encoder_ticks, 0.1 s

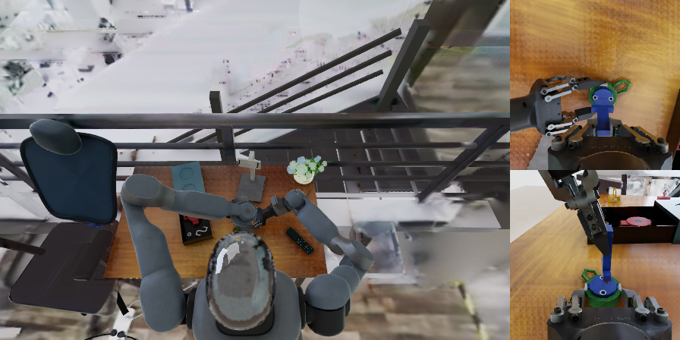R joints -23 58 -23 76 20 0 -68, 414 39 11, -20 84 -50, 97 22 -1, 52. L joints -42 -67 87 -115 14 23 70, 413 43 89, 34 8 -94, -26 97 -1, 18. Camera -94 -32 1268, 55 1 -84, -1 -100 -1
1782,2711,1781,2909,2271,2044,1277,52,1570,1284,3041,735,2202,2307,2846,18

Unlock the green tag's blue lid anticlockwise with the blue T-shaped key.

1782,2711,1781,2909,2271,2044,1277,11,1570,1287,3042,731,2202,2303,2846,0
